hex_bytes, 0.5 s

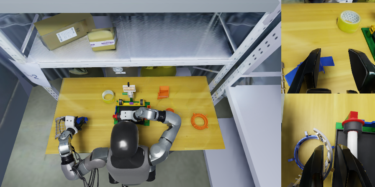R -68 936 298, -60 80 -2, -6 -2 100, 17. L -355 943 314, 18 47 86, 98 -8 -16, 38. Camera 1116, 2 89 46, 100 -2 0

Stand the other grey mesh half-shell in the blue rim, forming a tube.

9D089A72C7829F0948CA174B7586DEA348866268A1
